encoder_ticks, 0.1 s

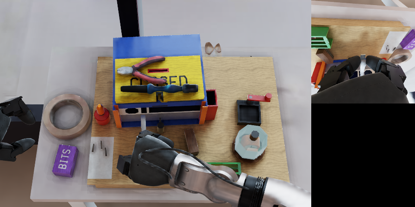R joints -50 -34 71 -9 -69 1 -1, 275 47 101, 47 15 -87, -13 99 10, 9, tips -10 69 124, -10 87 122, -47 34 57. L joints 8 66 16 -15 1 12 -15, 288 259 190, 25 -64 -73, 95 1 32, 26, tips 25 60 120, 28 93 125, 51 33 44. Camera 3 2 892, 45 3 -89, 4 -100 -1
1485,1659,2851,1947,1267,2054,2042,9,-10,69,124,-10,87,122,-47,34,57,2144,2797,2229,1875,2060,2188,1881,26,25,60,120,28,93,125,51,33,44

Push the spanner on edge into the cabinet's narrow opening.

1487,1681,2870,2004,1231,2061,2015,0,-10,69,124,-10,87,122,-47,34,57,2154,2801,2241,1876,2064,2203,1881,32,25,60,120,28,93,125,51,33,44
